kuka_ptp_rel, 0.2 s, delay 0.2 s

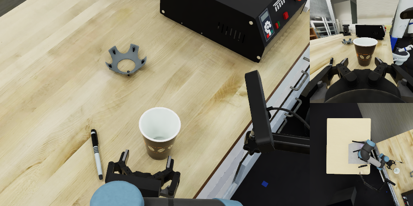R joints -212 -86 128 -25 -262 182, 494 -194 63, 72 -63 -29, -65 -76 2, 85. Camera 145 0 773, 52 -31 -79, -51 -86 1

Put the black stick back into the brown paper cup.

PTP_REL {A1 1.43, A2 6.60, A3 -14.00, A4 22.00, A5 -2.85, A6 -1.49}
GRIP(43.6)
